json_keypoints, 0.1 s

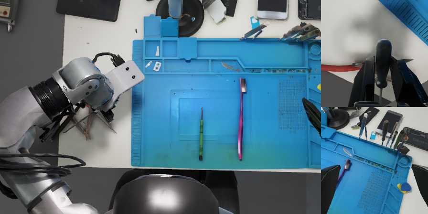R 240 -272 201, 73 34 -60, 40 -92 -4, 82. L 229 148 59, -2 0 -100, -78 -62 2, 18. Camera 154 10 865, 8 3 -100, 4 -100 -3
{"right": {"points": [152.9, -312.4, 272.8, 219.9, -225.1, 203.0, 260.2, -318.5, 199.1]}, "left": {"points": [231.4, 147.1, 178.5, 213.8, 136.1, 58.9, 243.2, 159.3, 58.3]}}

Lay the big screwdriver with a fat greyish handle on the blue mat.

{"right": {"points": [152.9, -312.4, 272.9, 219.9, -225.2, 203.0, 260.2, -318.6, 199.2]}, "left": {"points": [216.3, 127.5, 191.1, 208.1, 115.3, 71.6, 226.6, 123.0, 71.2]}}
